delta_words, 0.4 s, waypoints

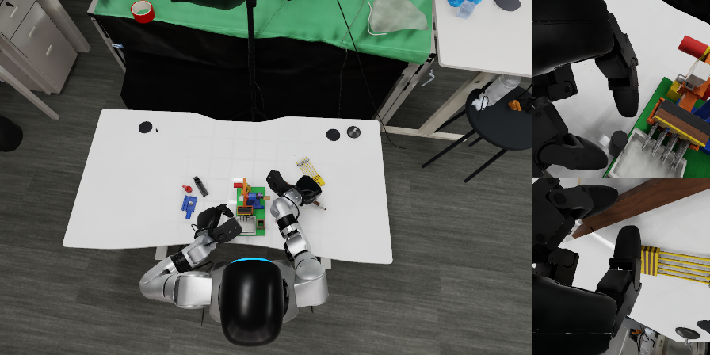R 126 1058 342, 2 100 -1, 59 0 81, 23, tips 4 70 133, 2 101 128, -42 45 65. L -132 1026 220, 47 88 1, 5 -1 -100, 39, tips 13 -61 128, 11 -108 133, -36 -43 61. Camera 1091, 0 93 36, 100 0 0

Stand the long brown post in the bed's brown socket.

R left 3 up 3 away 2 ccw 1 tipright 1 open 7t500501500i500499500 L left 1 down 1 away 1 tipaway 0 open 6t500498500i500502500m500500500
